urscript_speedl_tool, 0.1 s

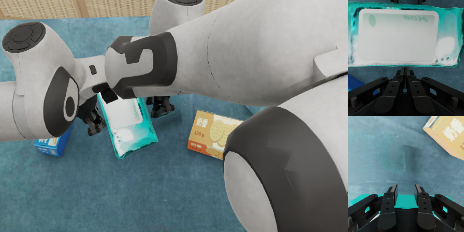R -47 771 435, -18 98 -8, 35 -1 -94, 30. L -171 775 394, 17 98 5, 35 -1 -94, 1. Camera 845, 0 88 47, 100 0 0

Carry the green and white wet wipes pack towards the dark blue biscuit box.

speedl(in_tool([-0.103, 0.143, 0.024, 0.11, 0.05, 0.59]), a=5) # right
rq_move(164) # right
speedl(in_tool([-0.101, 0.084, -0.020, -0.13, -0.05, 0.58]), a=5) # left
rq_move(255) # left
